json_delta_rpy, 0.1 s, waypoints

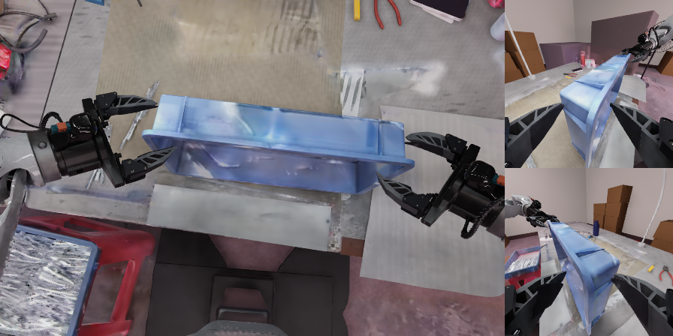R 327 -222 257, 48 79 -37, 85 -53 -4, 79. L 338 176 260, 47 -80 -36, -86 -51 3, 79. Camera 150 16 850, 23 0 -97, 10 -99 2

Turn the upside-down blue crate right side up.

{"right": {"position": {"x": 14.2, "y": 4.1, "z": -0.1}, "rotation": {"roll": 1.0, "pitch": 0.8, "yaw": -0.4}}, "left": {"position": {"x": 12.4, "y": -6.0, "z": 0.0}, "rotation": {"roll": -0.9, "pitch": 1.2, "yaw": 0.4}}}
